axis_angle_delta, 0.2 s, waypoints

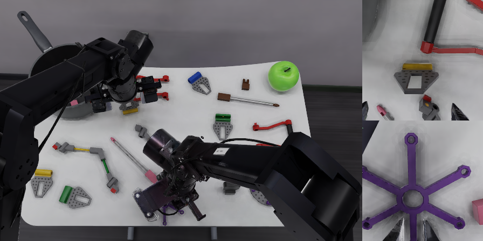R 207 -10 15, -10 15 -98, 84 54 0, 18. L 418 108 79, 16 4 -99, 23 -97 0, 72. Camera 19 -13 841, 42 -2 -91, 0 -100 2

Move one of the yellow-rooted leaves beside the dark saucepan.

right position: -0.2 0.0 0.0; rotation: 0.01 0.65 0.76 0.7; gripper: 1.9
left position: 0.0 0.0 0.0; gripper: 7.2
